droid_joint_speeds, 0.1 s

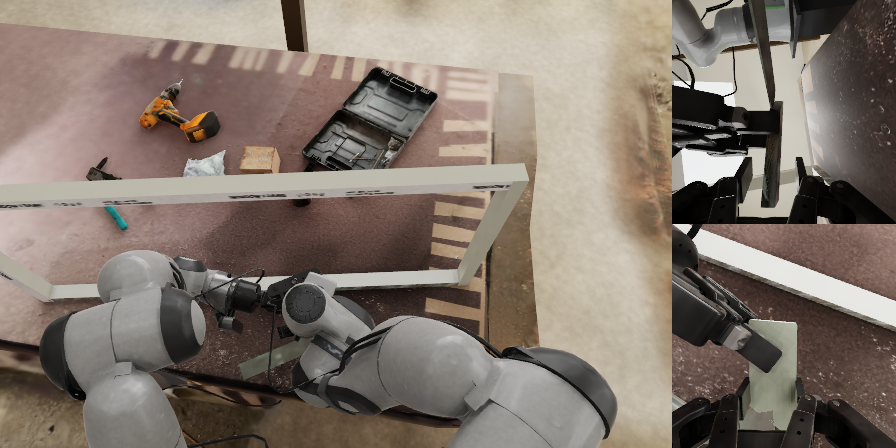R joints 20 3 18 -147 -16 160 33, 392 53 125, 19 5 -98, 30 -95 1, 45. L joints 8 41 2 -116 -63 82 -102, 429 70 126, -33 -94 -7, 17 2 -99, 45. Camera 64 -13 1193, 49 -2 -87, -7 -100 -2

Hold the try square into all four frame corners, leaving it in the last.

[0.00, 0.00, 0.00, 0.00, 0.00, 0.00, 0.00, 0.95, 0.01, -0.02, -0.01, -0.02, 0.00, 0.02, -0.01, 0.50]
